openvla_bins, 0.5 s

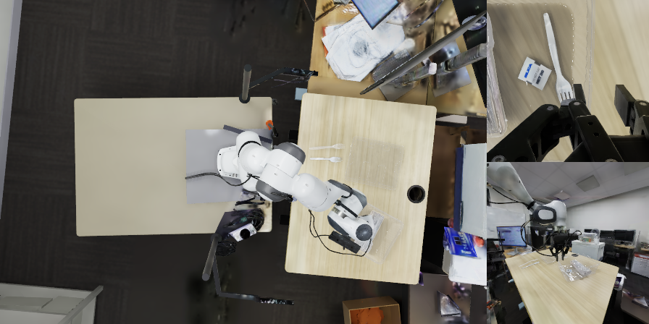R 470 276 1906, 1 1 100, -87 -50 1, 34. Camera 2023, 2 0 -100

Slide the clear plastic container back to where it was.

128 128 128 129 127 128 99
